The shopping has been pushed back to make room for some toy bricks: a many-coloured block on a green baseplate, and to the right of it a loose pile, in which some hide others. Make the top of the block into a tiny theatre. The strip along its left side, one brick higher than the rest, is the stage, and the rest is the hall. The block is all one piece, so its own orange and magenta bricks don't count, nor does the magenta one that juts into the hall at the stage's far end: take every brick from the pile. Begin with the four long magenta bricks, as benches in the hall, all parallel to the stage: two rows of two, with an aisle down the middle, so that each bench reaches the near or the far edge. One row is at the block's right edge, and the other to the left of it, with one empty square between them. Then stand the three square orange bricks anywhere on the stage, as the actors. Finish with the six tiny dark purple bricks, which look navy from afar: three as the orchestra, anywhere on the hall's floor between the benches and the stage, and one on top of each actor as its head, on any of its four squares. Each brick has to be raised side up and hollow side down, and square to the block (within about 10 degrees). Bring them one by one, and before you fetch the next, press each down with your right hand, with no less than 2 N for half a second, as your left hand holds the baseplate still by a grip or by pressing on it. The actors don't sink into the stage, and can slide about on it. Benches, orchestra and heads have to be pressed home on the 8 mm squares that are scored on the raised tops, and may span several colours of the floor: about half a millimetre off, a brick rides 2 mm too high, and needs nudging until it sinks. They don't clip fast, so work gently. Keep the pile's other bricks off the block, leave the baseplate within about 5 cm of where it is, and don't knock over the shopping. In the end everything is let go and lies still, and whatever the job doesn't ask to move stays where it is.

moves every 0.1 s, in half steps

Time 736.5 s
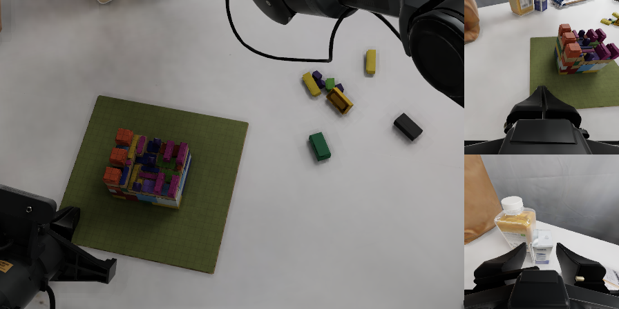C566 R477649391444549567577500564057 L451670310523568570595499470000

R490520508 L496508493
R490522508497498497500 L496508493
R490522508 L498508491
R493520502 L498508491
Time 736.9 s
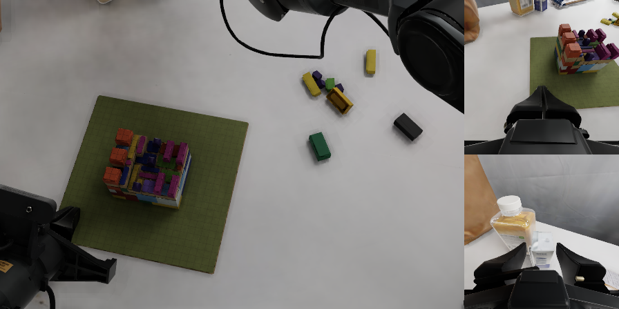C566 R475651393444548567577500564057 L451670310523568570595499470000

R498516499495498496500 L498508491
R501514496495498496500 L498508491
R501512496 L498508491
R501512496497500495480 L498508491
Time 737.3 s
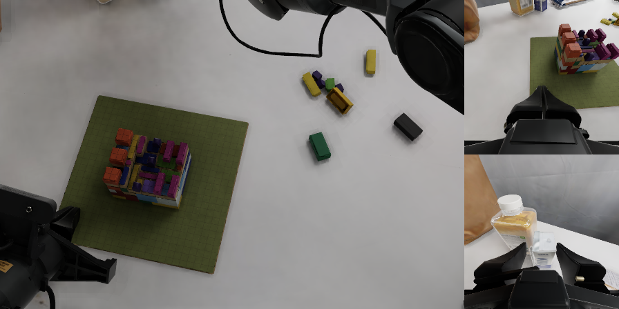C566 R474651393443549566576501565057 L451670310523568570595499470000

R502512499497500495480 L498508491
R502510499499500496489 L498508491
R502510499499500498495 L498508491
R502510499499500498495 L498508491
